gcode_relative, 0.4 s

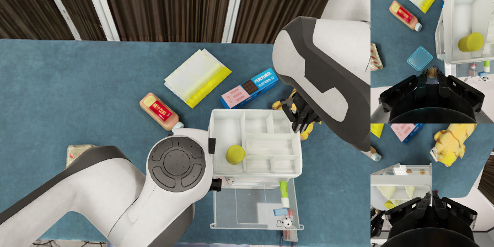R 445 -267 241, -35 -2 -94, 7 -100 0, 5. L 288 -21 207, 9 -6 -99, -3 -100 6, 25. Camera 184 -22 852, 37 4 -93, 9 -100 -1

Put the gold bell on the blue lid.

T1 G91 G1 X0.1 Y0.3 Z0.0 A0.0 B0.0 C0.0 S0.0
T2 G91 G1 X21.4 Y12.3 Z-42.0 A0.1 B-1.2 C-2.2 S0.4
